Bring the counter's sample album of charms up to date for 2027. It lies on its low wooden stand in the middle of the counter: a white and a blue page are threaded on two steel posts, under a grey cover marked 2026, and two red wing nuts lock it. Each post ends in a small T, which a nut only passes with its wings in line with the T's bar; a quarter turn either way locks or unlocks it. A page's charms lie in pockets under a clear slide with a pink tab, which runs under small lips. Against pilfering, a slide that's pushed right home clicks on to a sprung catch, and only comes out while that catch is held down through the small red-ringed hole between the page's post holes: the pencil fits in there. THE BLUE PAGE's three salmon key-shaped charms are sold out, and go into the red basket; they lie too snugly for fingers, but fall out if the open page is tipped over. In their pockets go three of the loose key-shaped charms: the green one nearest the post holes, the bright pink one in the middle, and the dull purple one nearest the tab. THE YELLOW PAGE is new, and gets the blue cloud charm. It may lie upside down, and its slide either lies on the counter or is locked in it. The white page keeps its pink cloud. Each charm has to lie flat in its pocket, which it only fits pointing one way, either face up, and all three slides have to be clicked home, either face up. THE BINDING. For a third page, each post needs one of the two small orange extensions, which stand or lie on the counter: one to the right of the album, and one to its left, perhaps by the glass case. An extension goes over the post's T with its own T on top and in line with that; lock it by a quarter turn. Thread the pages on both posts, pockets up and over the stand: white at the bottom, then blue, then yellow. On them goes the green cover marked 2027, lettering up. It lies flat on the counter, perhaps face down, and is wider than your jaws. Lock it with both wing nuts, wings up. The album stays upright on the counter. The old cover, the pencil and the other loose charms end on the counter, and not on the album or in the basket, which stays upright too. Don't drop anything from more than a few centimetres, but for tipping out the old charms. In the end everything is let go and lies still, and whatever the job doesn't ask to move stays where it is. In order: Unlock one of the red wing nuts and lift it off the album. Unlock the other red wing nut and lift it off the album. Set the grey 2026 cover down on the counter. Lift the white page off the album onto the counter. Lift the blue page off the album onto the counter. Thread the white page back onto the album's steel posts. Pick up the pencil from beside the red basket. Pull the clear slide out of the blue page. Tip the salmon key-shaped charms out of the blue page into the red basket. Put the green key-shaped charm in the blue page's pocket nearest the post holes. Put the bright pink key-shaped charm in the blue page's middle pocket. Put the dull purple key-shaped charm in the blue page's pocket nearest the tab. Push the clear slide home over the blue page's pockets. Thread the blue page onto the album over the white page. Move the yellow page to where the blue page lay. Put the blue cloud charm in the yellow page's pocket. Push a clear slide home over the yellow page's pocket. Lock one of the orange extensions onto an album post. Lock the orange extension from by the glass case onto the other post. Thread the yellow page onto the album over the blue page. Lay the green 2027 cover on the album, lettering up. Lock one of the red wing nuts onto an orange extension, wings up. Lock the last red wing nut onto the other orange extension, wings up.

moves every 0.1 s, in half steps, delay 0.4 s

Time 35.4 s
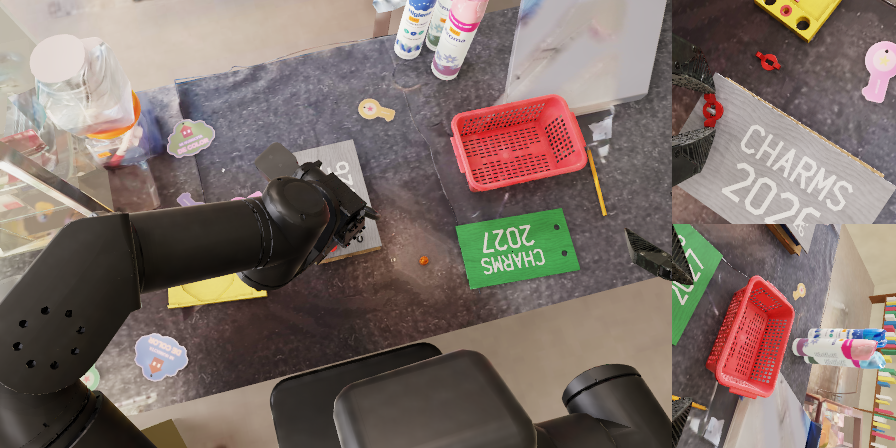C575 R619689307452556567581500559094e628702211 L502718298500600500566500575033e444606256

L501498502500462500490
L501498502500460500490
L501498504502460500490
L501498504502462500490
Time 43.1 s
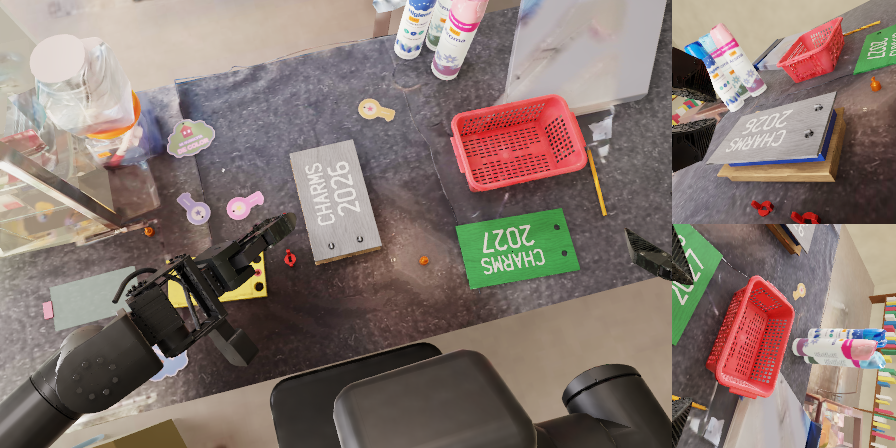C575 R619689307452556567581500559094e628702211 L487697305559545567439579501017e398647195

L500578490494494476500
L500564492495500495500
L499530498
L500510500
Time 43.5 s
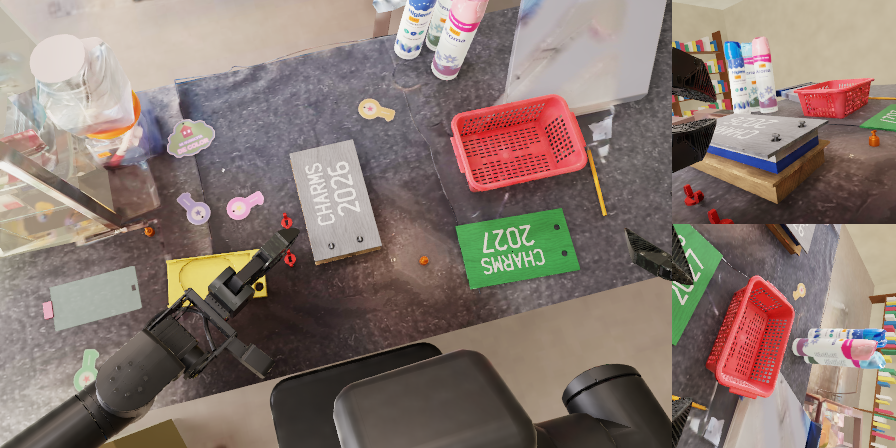C575 R619689307452556567581500559094e628702211 L488711302564520574482598489017e399653196

hold
hold
hold
hold
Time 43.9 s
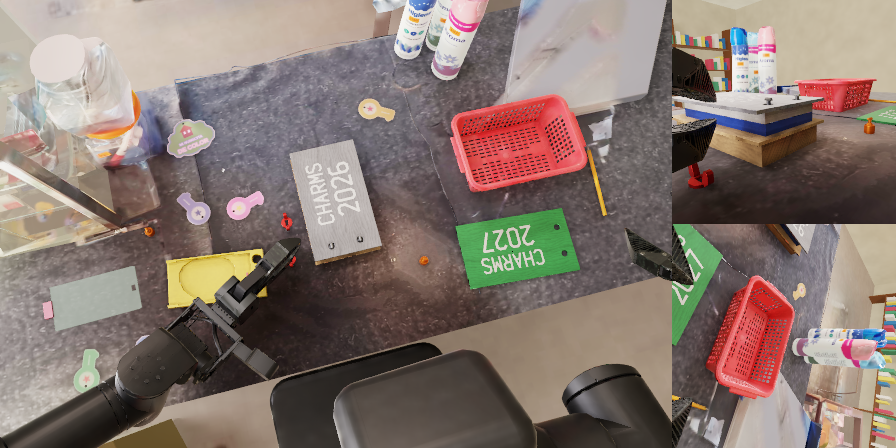C575 R619689307452556567581500559094e628702211 L488721301564518574488598486017e399655203

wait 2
L507500512
L515500522
L519496523
L517496523
L518498521
L516498518
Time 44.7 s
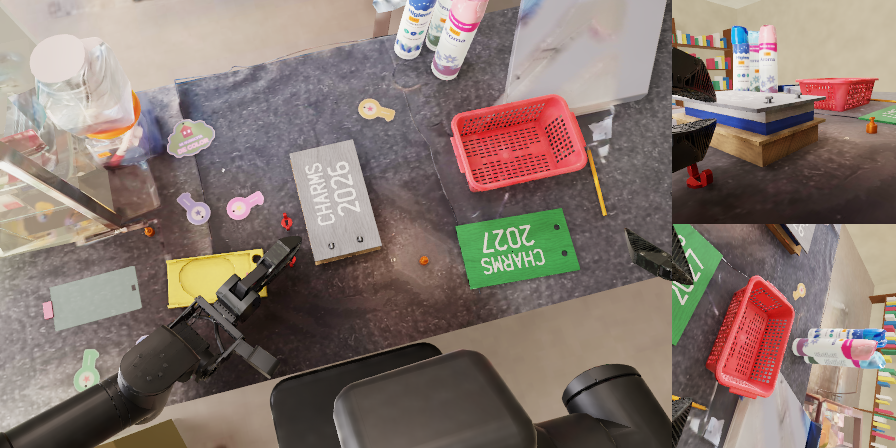C575 R619689307452556567581500559094e628702211 L489721303564518575489598486017e399656205

L510500511
L503500505
hold
hold
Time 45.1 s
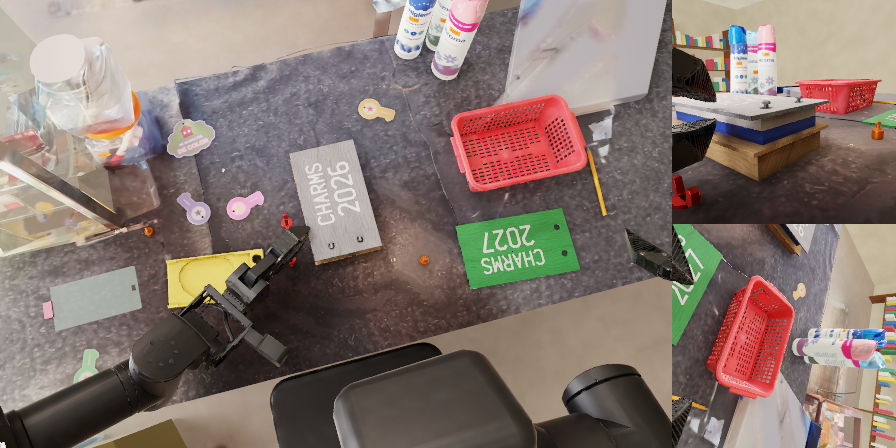C575 R619689307452556567581500559094e628702211 L492721307564518575489598486017e400656211

L500498500502500500483
L500498500500500500483
L500498500500500500490
L500500498500500500494
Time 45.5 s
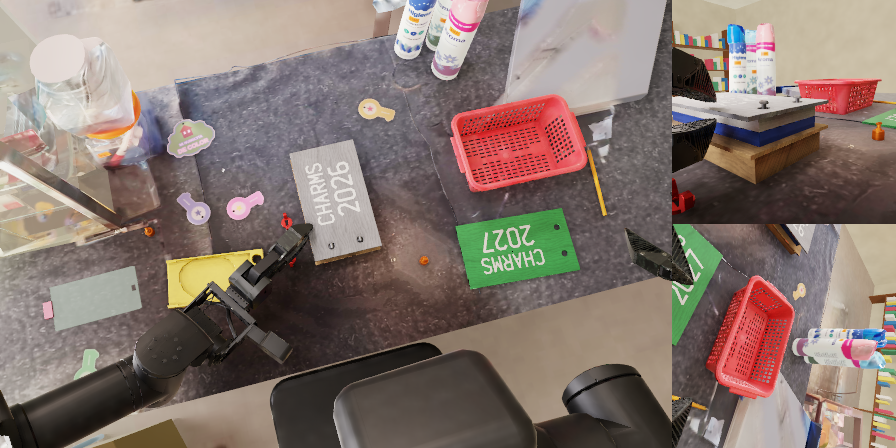C575 R619689307452556567581500559094e628702211 L493721308564518575489598486017e400657213

L500502498500500500494
L500502498500500500494
hold
hold
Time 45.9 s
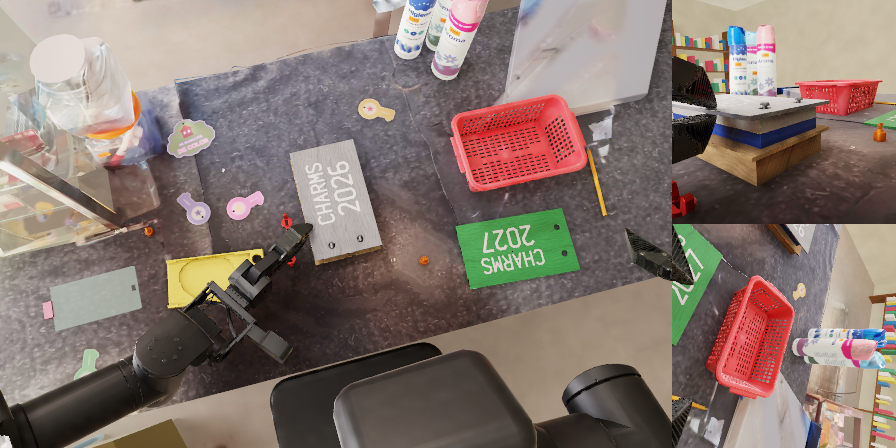C575 R619689307452556567581500559094e628702211 L493721308564517575489599487006e400657213

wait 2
L500492498
L500486498
L502478500
L502472500
L501466502
L501464502
L501476502
L501488502
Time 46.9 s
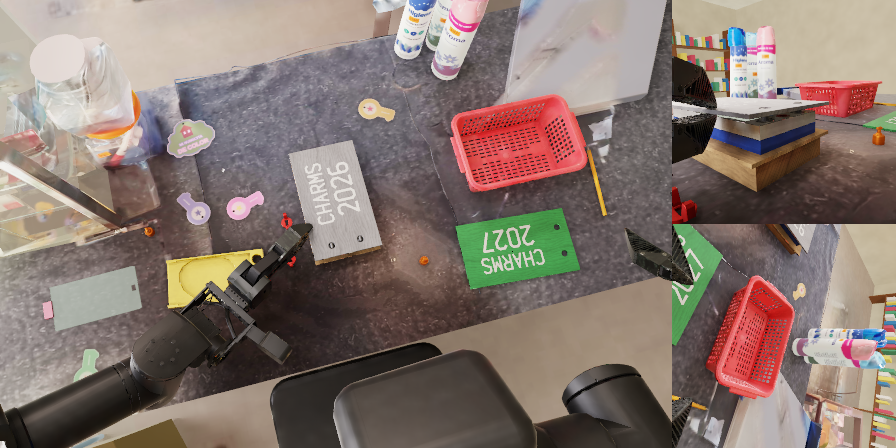C575 R619689307452556567581500559094e628702211 L493718307564518575488598487006e400656211

L502494500
L502494500
L502494500
L501494502
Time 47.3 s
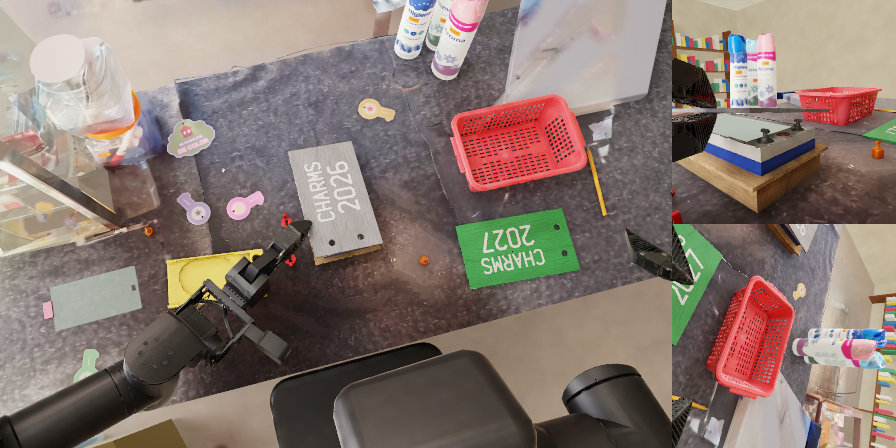C575 R619689307452556567581500559094e628702211 L493714308564518575488598487004e399654209

L501494502
L500494502
L500494500
L500496500
L502496500
L501496502
L501496502
L502496500
L501496502
L501496502
L500496502
L500496502
L500496502
L500472502
L500446502
L491442520500496500496
L483454537497492503496
L465468568494486507496
L449476593489482510496
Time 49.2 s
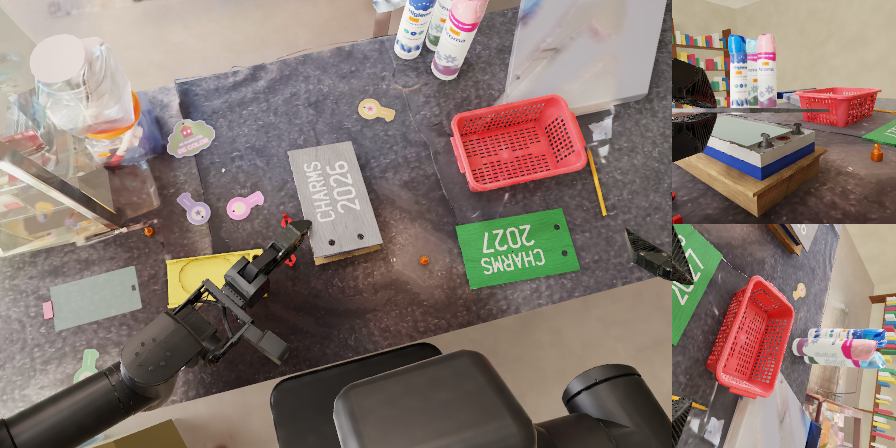C575 R619689307452556567581500559094e628702211 L493711307564519575488598486004e399654208

L438484611487478513496
L437484616489476512496
L439488617487478511496
L437492616485478511496
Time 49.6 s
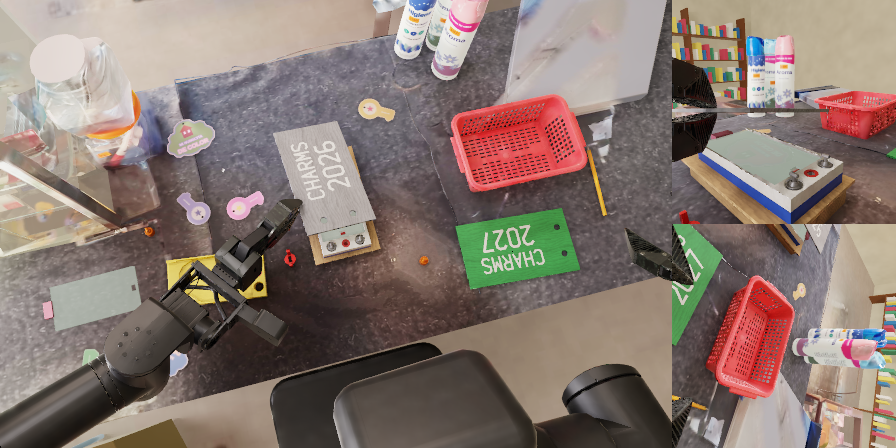C575 R619689307452556567581500559094e628702211 L488705317557526578487597478004e399651208

L445498600490482508496
L458512580492484506496
L471520551493490504496
L487518528497496503496
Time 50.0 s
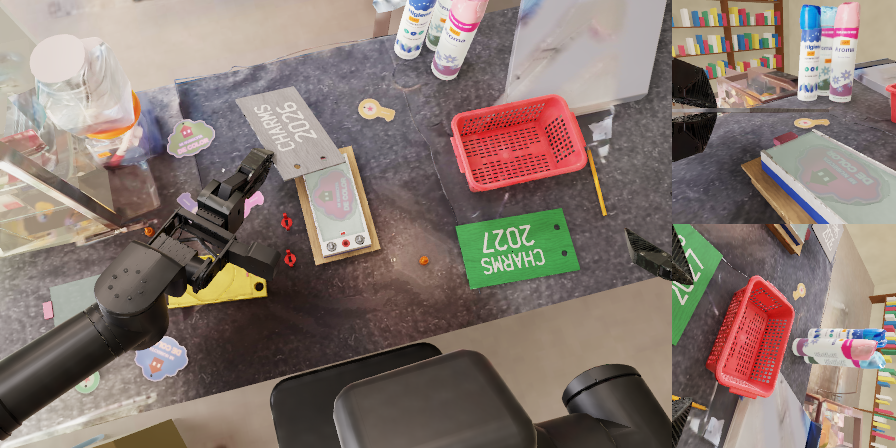C575 R619689307452556567581500559094e628702211 L474706339541540582484591463004e402647220

L493530513
L499542506
L498548500
L500546500
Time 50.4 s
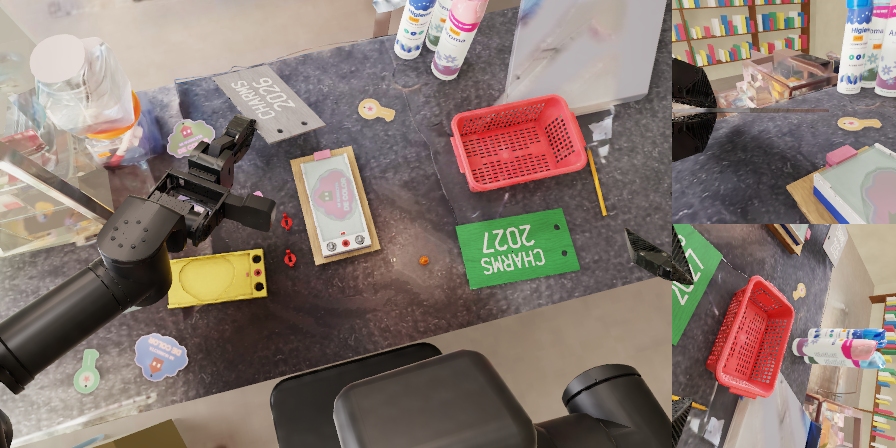C575 R619689307452556567581500559094e628702211 L467709353531547583483588456004e405645231

L500548498
L499556494
L498558493
L498558493
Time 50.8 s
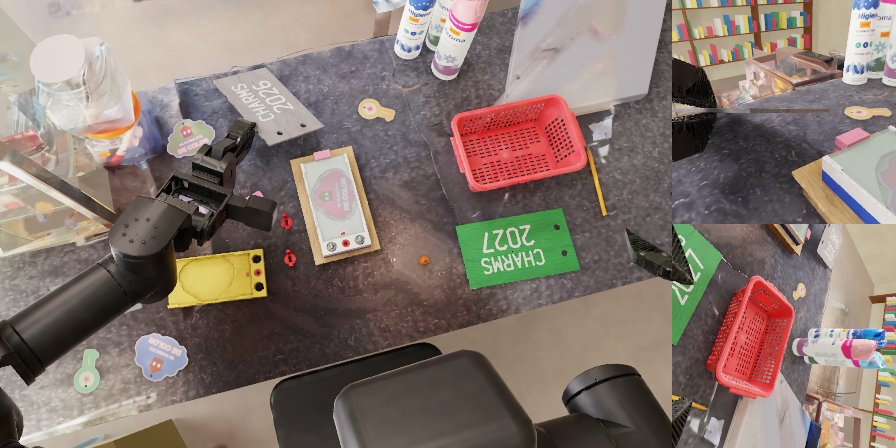C575 R619689307452556567581500559094e628702211 L466715355530546583483589457004e407648233

L498552493
L499550494
L499534494
L499520494
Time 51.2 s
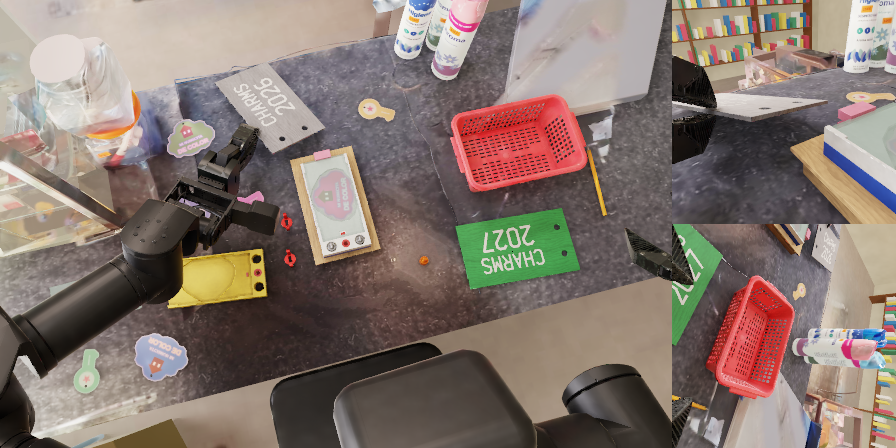C575 R619689307452556567581500559094e628702211 L466723355531545584484589458007e408651236

L499512496
L499510496
L499510496
L499510496
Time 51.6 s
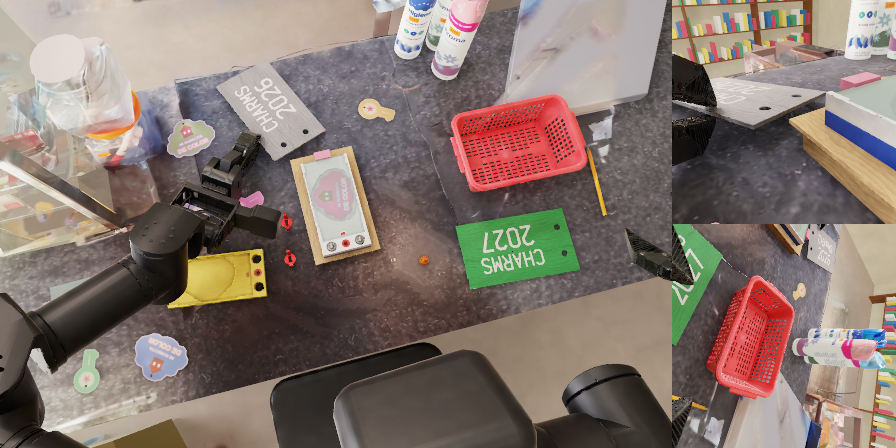C575 R619689307452556567581500559094e628702211 L466729355531546583483589457009e409654237

L499510496
L499510496
L499508496
L499506496
L499504498
L500504498
L500504498
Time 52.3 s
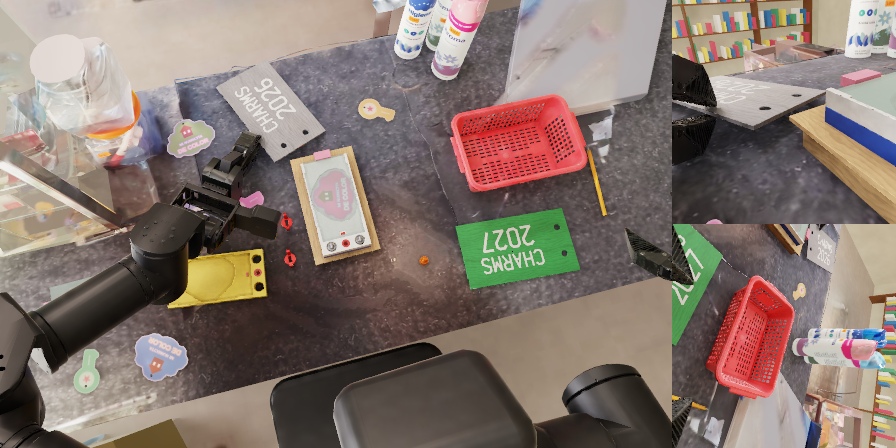C575 R619689307452556567581500559094e628702211 L466730355530546583483589457009e409654237

L499504498
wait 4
L500502498498500500514
hold
L500496502502500499496
L498500500500498500494
L500500500500498500495
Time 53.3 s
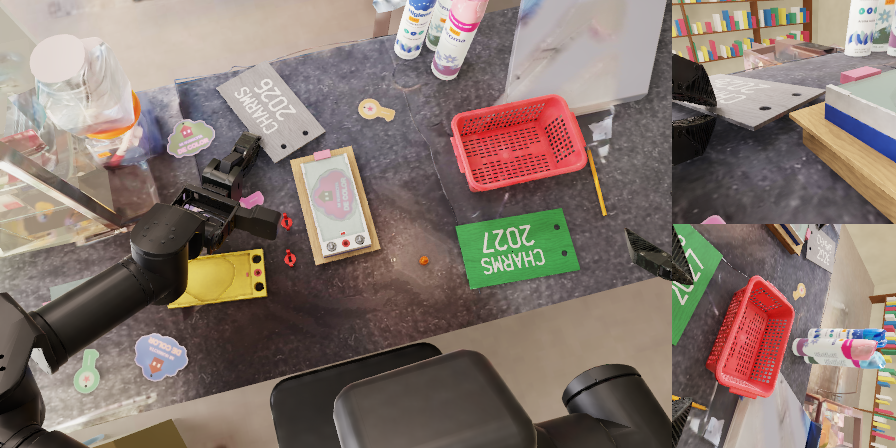C575 R619689307452556567581500559094e628702211 L466731354531547583483588456010e409654237

L501496502
L501496502
L501496502
L501496502
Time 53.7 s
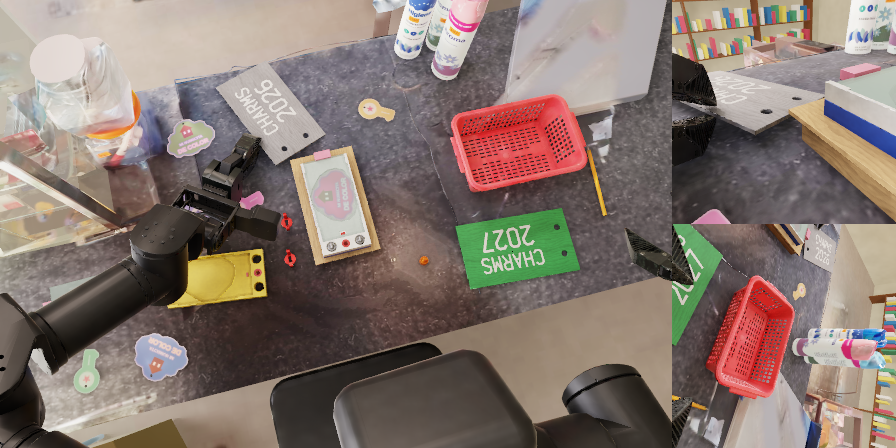C575 R619689307452556567581500559094e628702211 L466731354530547583484588456010e409654237

L501496502
L500496502
L500496502
hold
hold
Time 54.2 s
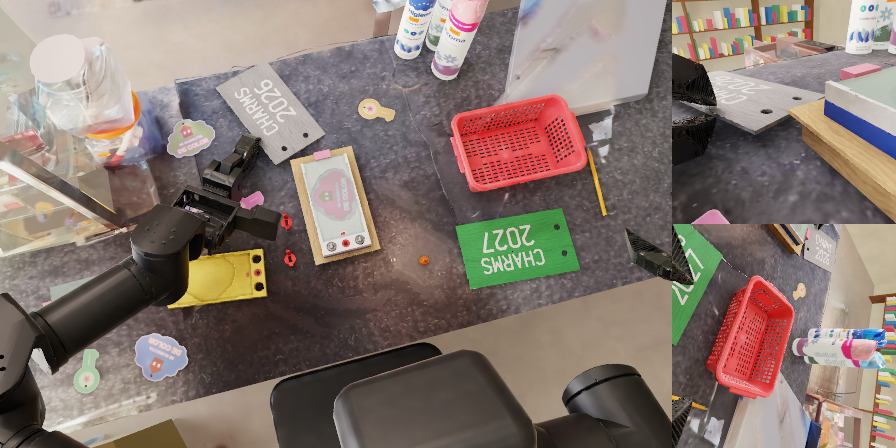C575 R619689307452556567581500559094e628702211 L466731354530547583484588456010e409654237

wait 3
L495494486
L490490473
L491464477
L496440485
L503424488500506502540
L510424486495510503540
L531448475483522512540
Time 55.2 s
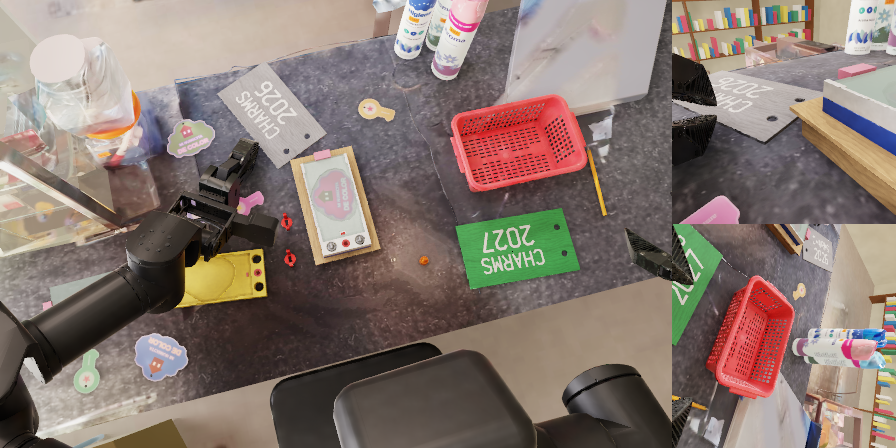C575 R619689307452556567581500559094e628702211 L465730351530548583484588455010e407653234

L555474462469534517540
L568484457463542526540
L569486455461546532535
L573486454465550535522
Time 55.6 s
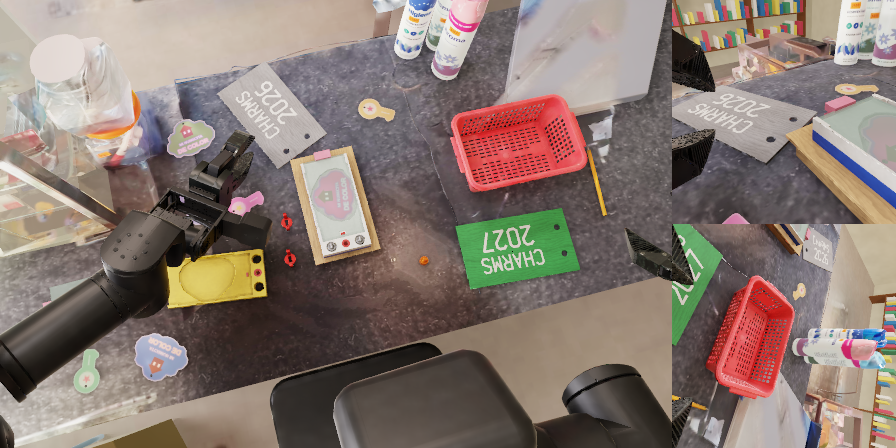C575 R619689307452556567581500559094e628702211 L466719346534554577479584450042e405647229

L572488456468550540510
L575488454469548544500
L577488455473548545500
L572492456479548544500
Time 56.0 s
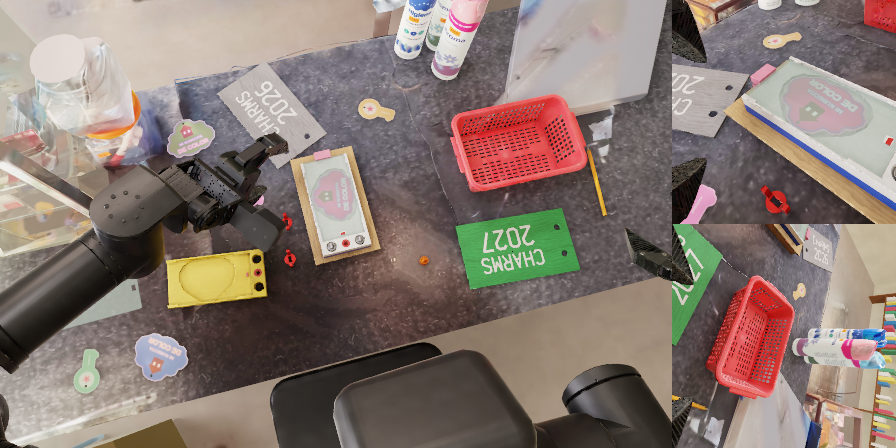C575 R619689307452556567581500559094e628702211 L481719333540580544447560440088e410637237

L568494457481546543500
L553494470488532534500
L539496485494522523500
L518498494497510512500
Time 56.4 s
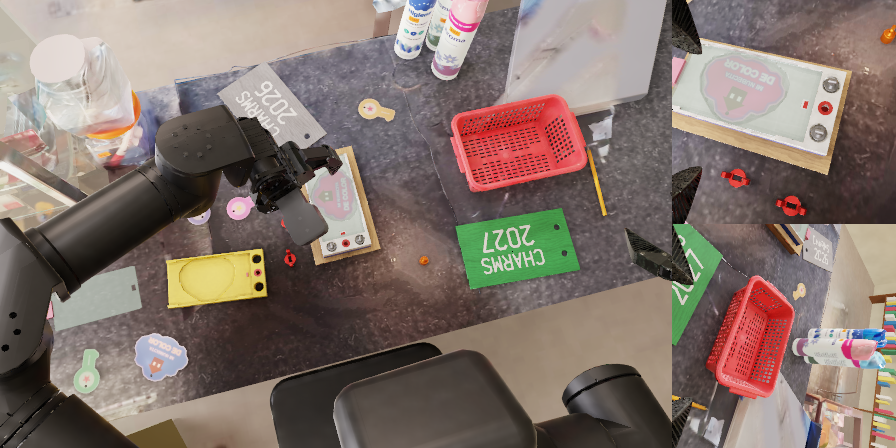C575 R619689307452556567581500559094e628702211 L495718322521597511414524455095e427628255

L508498502
L499498504e494506499
Le494506499
hold
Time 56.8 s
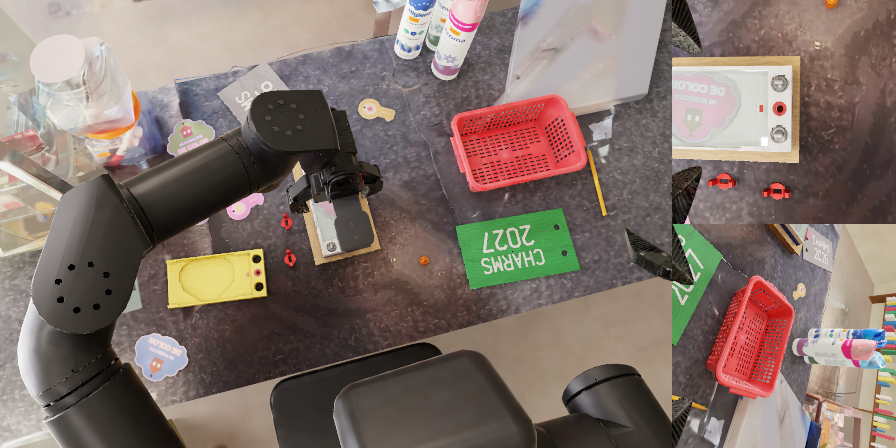C575 R619689307452556567581500559094e628702211 L505718315500600499403500474095e443624265

hold
hold
hold
hold
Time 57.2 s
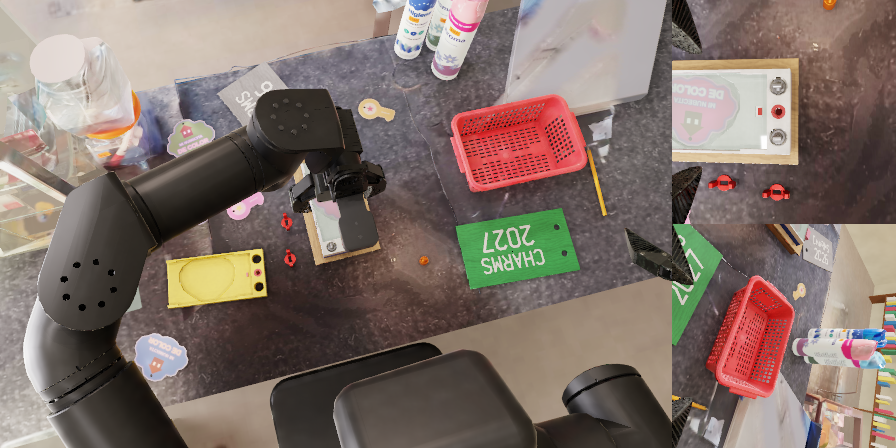C575 R619689307452556567581500559094e628702211 L505717315500600499403499474095e444625265

L500520502502502499500
L500542502
L497546497
L499540498
L500532500e497530505
L500530500e495532505
L502516499
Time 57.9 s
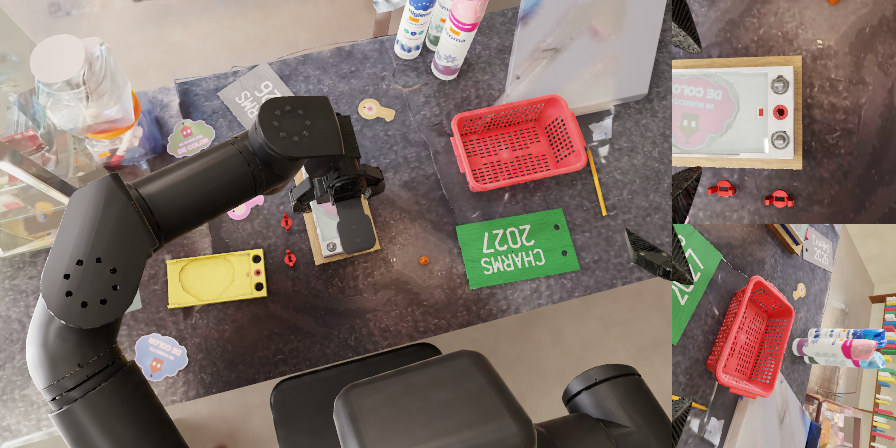C575 R619689307452556567581500559094e628702211 L505722316500600501403501475095e444627266

L500504500
hold
hold
hold
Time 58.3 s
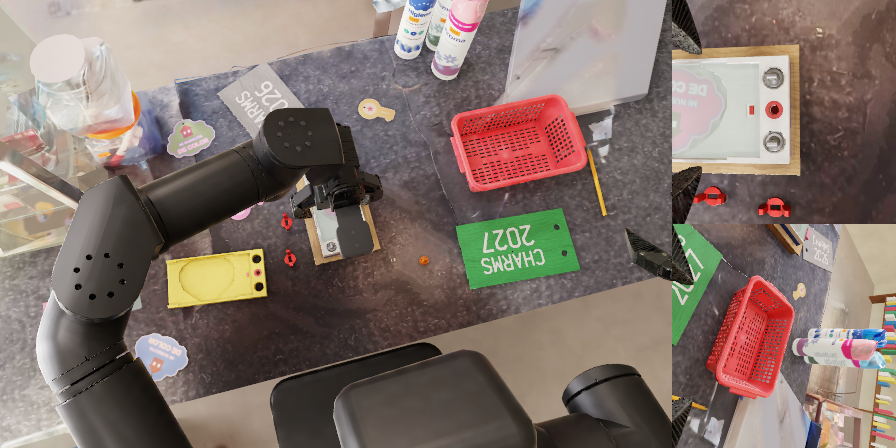C575 R619689307452556567581500559094e628702211 L505728315500600500403500476095e443632267

L500500502500500500475
L500500502500500500475
L502500500500500500479
L500500500500500500483
L500500500500500500483
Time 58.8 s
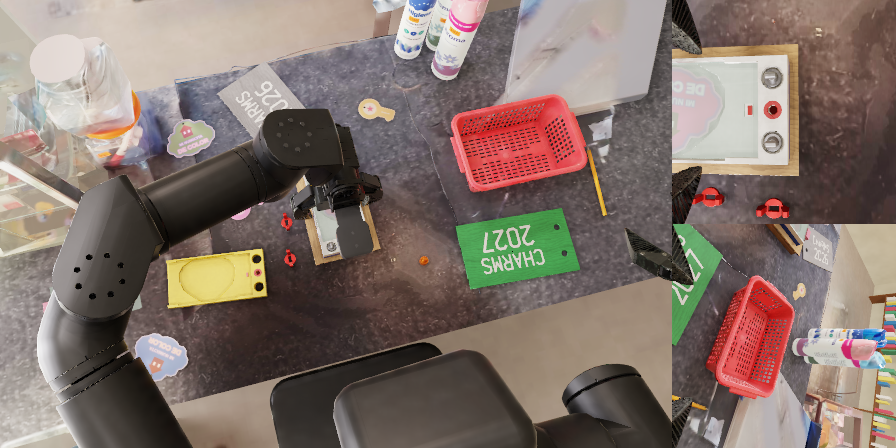C575 R619689307452556567581500559094e628702211 L505728315500600500403500475093e443632267

L502500500500500500483
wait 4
L500490500
L500480500
L500474500
L500472500
L500458498
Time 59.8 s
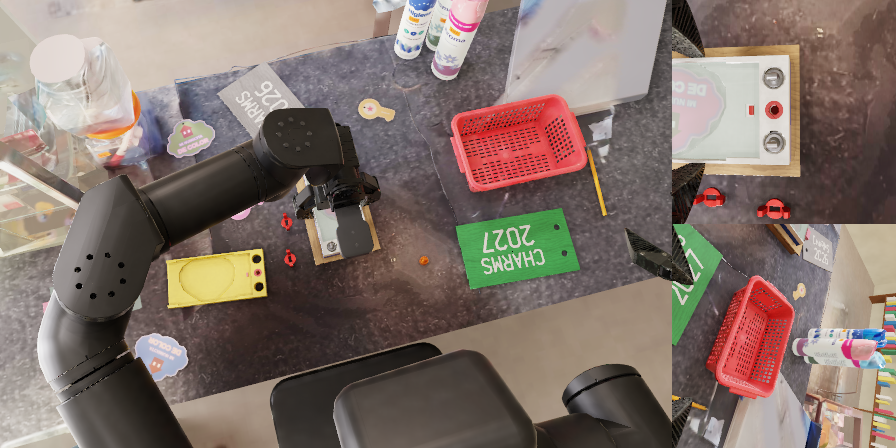C575 R619689307452556567581500559094e628702211 L505728316500600500403500475088e443632267

L501444496500498500490e484486490
L486444472502478500490e458478471
L476454447500460498490
L458466418500446498490
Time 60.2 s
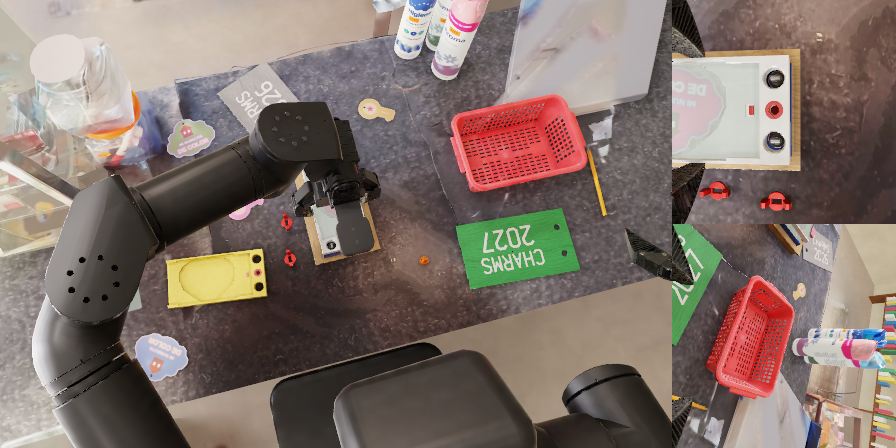C575 R619689307452556567581500559094e628702211 L504723316500600500403500475088e442630266

L448474407502434500490
L445484396500434500490
L447490397500434500490
L446494399502432500490
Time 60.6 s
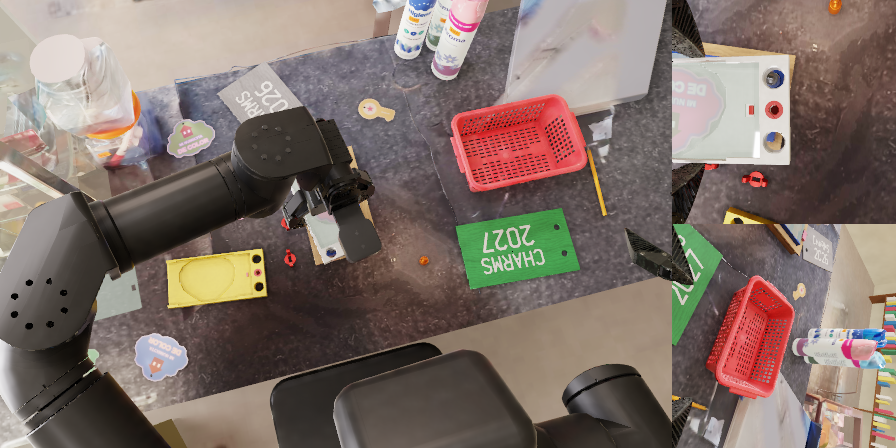C575 R619689307452556567581500559094e628702211 L500714308500600500411500454088e434625260

L450496401502434500490
L450504401502434500490
L451510404502434500490
L456534409500440500490
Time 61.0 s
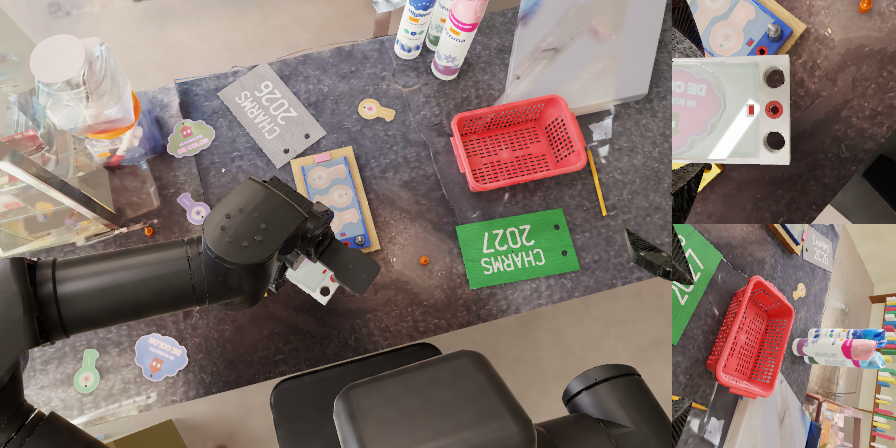C575 R619689307452556567581500559094e628702211 L489711288500600500448500415088e421622248

L466556420501444496490e483524486
L466570436500450498490
L463584440500452500490e481502475
L471590450498464501490e488502483
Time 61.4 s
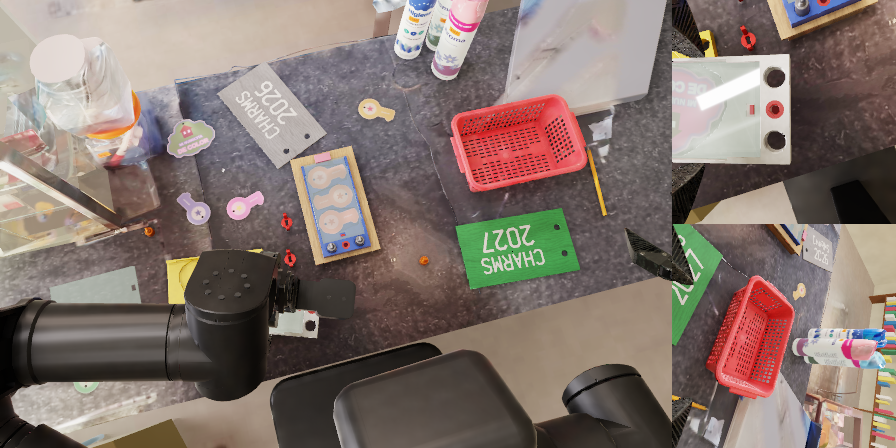C575 R619689307452556567581500559094e628702211 L478714268499600500494500400088e415628243

L475586467497476503490
L486558482495492503490
L498536493
L501528496e507488506
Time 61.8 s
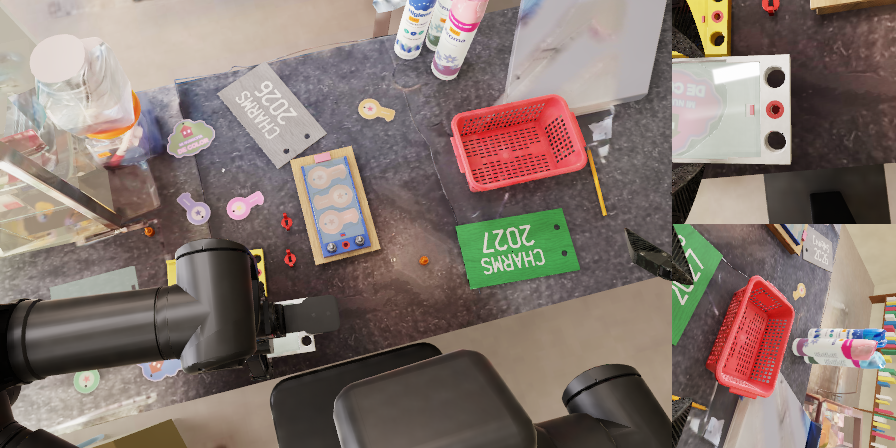C575 R619689307452556567581500559094e628702211 L474726260501600502518502402088e412632241

L501526496e507482506
L494512499
L499504498
L500500500
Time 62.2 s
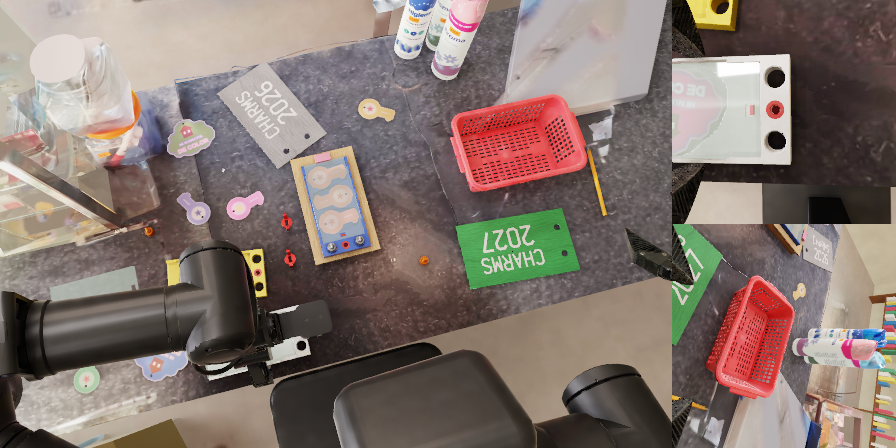C575 R619689307452556567581500559094e628702211 L472737257500600500525500403088e412635241

hold
L500500500500500500514
L500500500500500500507
L500500500500500500506
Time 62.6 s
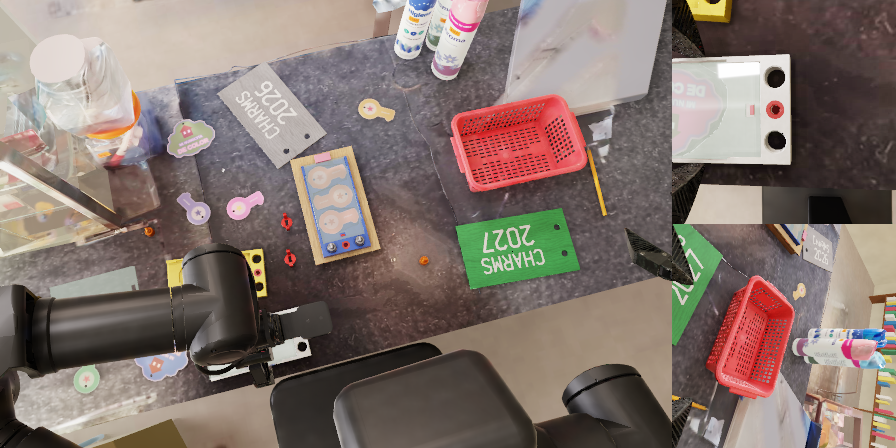C575 R619689307452556567581500559094e628702211 L472739257499600500524500403088e413633242

hold
hold
hold
hold
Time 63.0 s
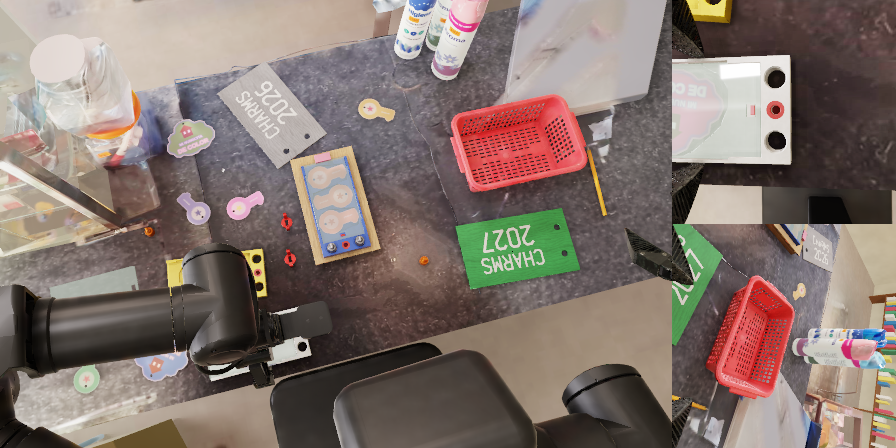C575 R619689307452556567581500559094e628702211 L472739257499600500524500403092e413633242

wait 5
L500472500
L502444500
L512418526504516499500
L520404546504530499500e521420491
L537416575504548499500e532424504
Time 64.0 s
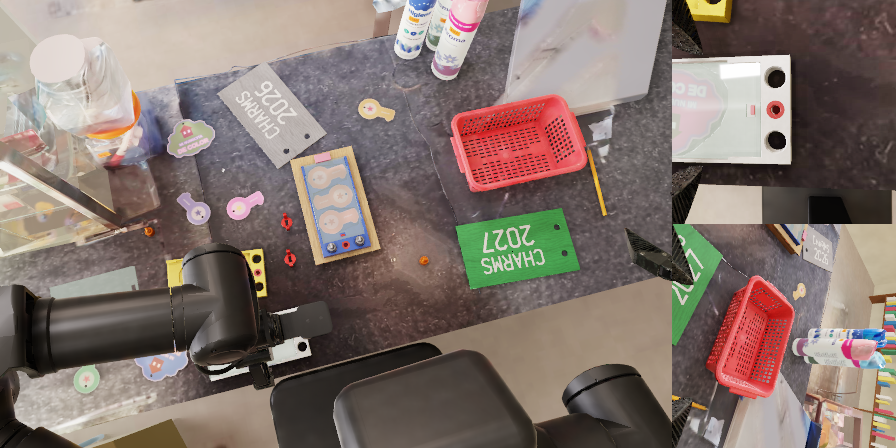C575 R619689307452556567581500559094e628702211 L472738256499600499525500403094e413632242

L545434595506564501500
L555460598502576500500
L556476602500582502500e543464527
L550492607499584506500e548478540
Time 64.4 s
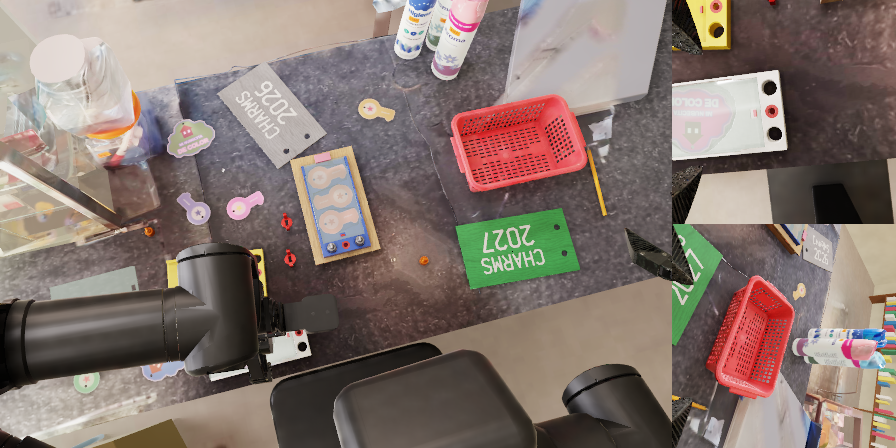C575 R619689307452556567581500559094e628702211 L475723262501600499510499400094e415621240

L546502606501576504500
L550510601500572502500
L552514601498570501500
L549520596498566500500
